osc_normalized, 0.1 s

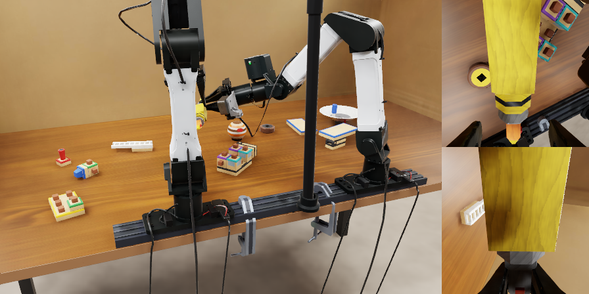R 330 112 172, 34 90 -25, 3 26 97, 16. L 233 167 207, -8 -26 -96, -33 -90 27, 48. Camera -722 420 517, 87 -30 -40, -33 -95 -1

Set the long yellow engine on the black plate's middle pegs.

[0.000, 0.000, 0.000, 0.000, 0.000, 0.000, 1.00, -0.004, 0.002, 0.002, 0.000, 0.000, 0.000, -0.04]
